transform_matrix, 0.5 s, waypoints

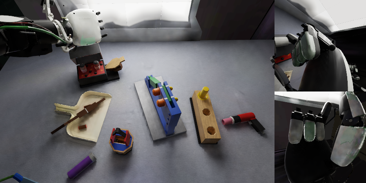R 408 -247 292, 15 54 83, -99 8 13, 23, tips 47 96 69, 48 48 72, 23 73 8, 36 71 -7, 49 71 -22. L 633 225 148, 37 20 -91, 45 -89 -1, 24, tips 28 -98 75, 28 -46 78, 18 -73 13, 35 -70 1, 50 -70 -13. Camera 166 30 500, 57 2 -82, -2 -100 -4
right matrix: -0.006 -0.989 0.149 0.408 0.836 0.077 0.543 -0.247 -0.549 0.127 0.826 0.292; gripper: 0.023; thumb: 0.047 0.096 0.069; index: 0.048 0.048 0.072; middle: 0.023 0.073 0.008; ring: 0.036 0.071 -0.007; little: 0.049 0.071 -0.022
left matrix: 0.808 0.454 0.374 0.633 0.409 -0.891 0.199 0.225 0.424 -0.008 -0.906 0.148; gripper: 0.024; thumb: 0.028 -0.098 0.075; index: 0.028 -0.046 0.078; middle: 0.018 -0.073 0.013; ring: 0.035 -0.070 0.001; little: 0.050 -0.070 -0.013

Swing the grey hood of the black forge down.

right matrix: -0.006 -0.989 0.150 0.408 0.831 0.078 0.550 -0.247 -0.556 0.128 0.821 0.292; gripper: 0.029; thumb: 0.047 0.095 0.069; index: 0.048 0.049 0.071
left matrix: 0.838 0.449 0.311 0.576 0.412 -0.893 0.179 0.211 0.358 -0.022 -0.933 0.132; gripper: 0.011
